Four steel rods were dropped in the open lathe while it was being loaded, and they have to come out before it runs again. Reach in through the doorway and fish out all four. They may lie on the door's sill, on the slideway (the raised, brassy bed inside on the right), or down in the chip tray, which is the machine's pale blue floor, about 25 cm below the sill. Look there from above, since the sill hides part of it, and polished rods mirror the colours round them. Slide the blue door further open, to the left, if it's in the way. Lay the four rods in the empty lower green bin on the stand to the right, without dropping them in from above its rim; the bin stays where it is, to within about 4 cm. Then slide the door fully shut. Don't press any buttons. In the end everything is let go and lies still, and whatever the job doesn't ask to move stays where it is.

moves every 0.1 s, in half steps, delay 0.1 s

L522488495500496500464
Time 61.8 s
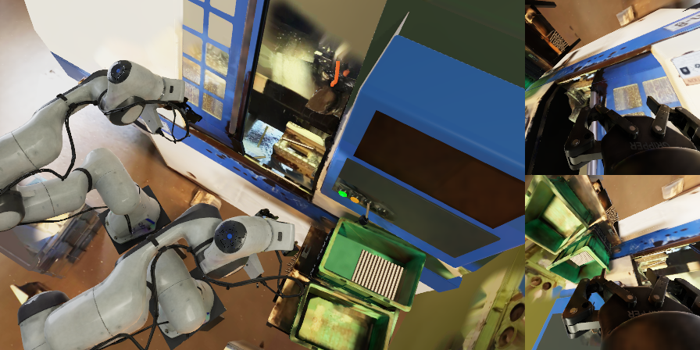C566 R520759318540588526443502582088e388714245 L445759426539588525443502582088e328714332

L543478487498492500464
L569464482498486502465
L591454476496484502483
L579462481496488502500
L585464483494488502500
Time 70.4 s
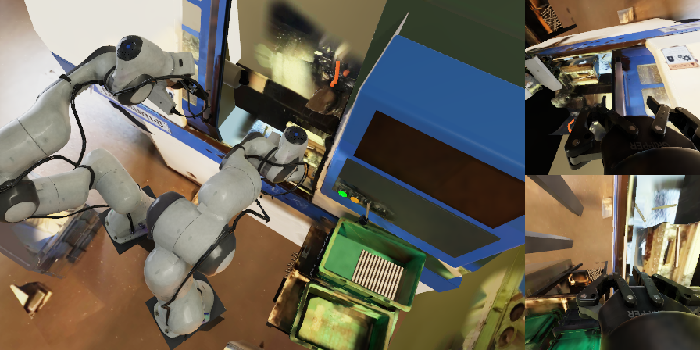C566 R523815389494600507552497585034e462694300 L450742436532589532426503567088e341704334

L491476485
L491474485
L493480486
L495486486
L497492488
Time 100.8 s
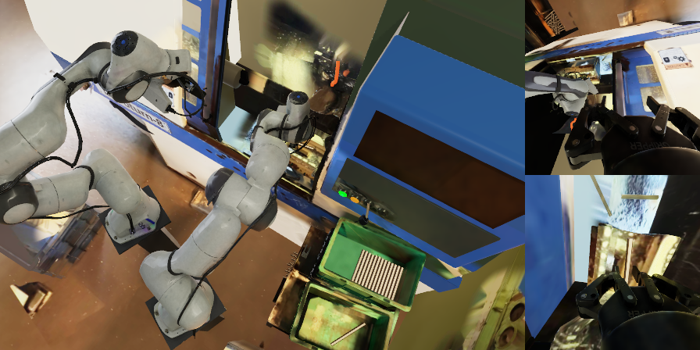C566 R541843439507600502538495592034e487737336 L448739434532590531427503568088e340704334

R506508506
R504506504
R504506504500500494466
R504508502500500494466
R504508502500500494467
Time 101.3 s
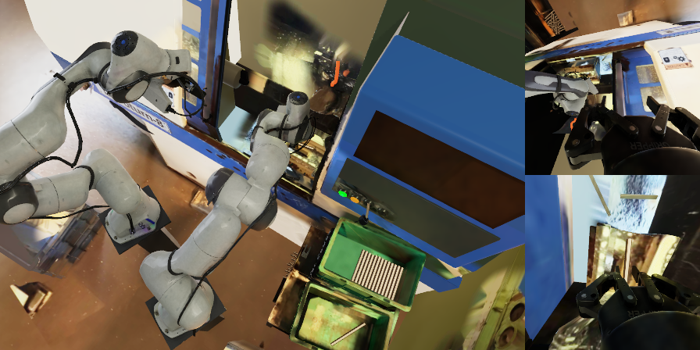C566 R541843440508600503538495592016e487737336 L448739434532590531427503568088e340704334

R502502500500500496484
R502502500500500496488
R502502500500500496488
R502502500500500496488
hold
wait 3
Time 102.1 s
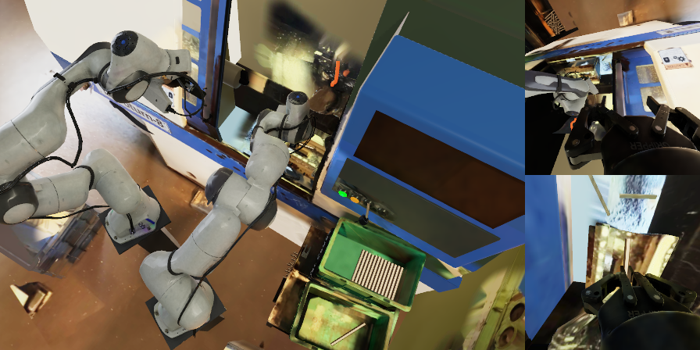C566 R542843440509600503538494592011e487737336 L448739434532590531427503568088e340704334

R497474490
R493446482
R481412453498494500490
R467378424498490502490
R453366387496486504490
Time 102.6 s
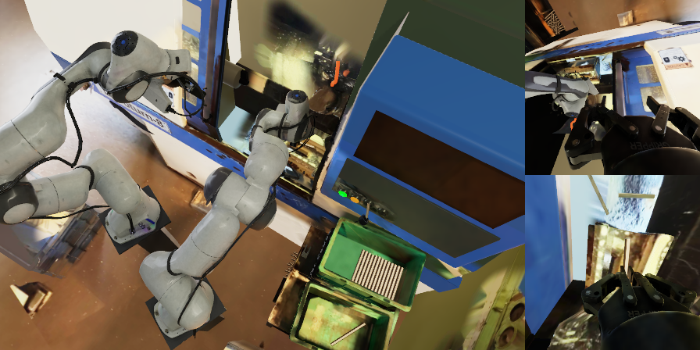C566 R542837439511599503537493593011e486732333 L448739434532590531427503568088e340704334

R454392397496488506490
R441402381499486510490
R445436411499488510490
R452462441501490510490
R462478466503492510490
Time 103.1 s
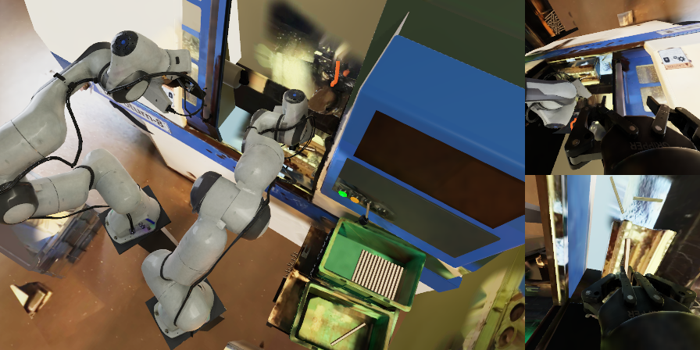C566 R538822423512599501532495595011e481716323 L448739434532590531427503568088e340704334

R467486486505494510490
R474488494505494510490
R476486495505496510490
R478482495505496510490
R480482495505496510490
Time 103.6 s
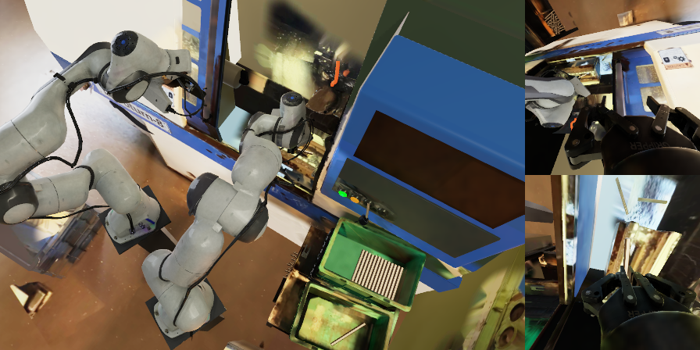C566 R537823422511599501532495595011e480713321 L448739434532590531427503568088e340704334

R480482495505496510490
R480480497504496508490
R478480497504496508490
R478482497504494508490
R478482495503494510490
R478482495503496510490
R478480495503496510490
R478480495503496510490
R478480495503496510490
R478480495503496510490
R478480495503496510490
R482482493502496506490
R487484491
R489490491
R492496492
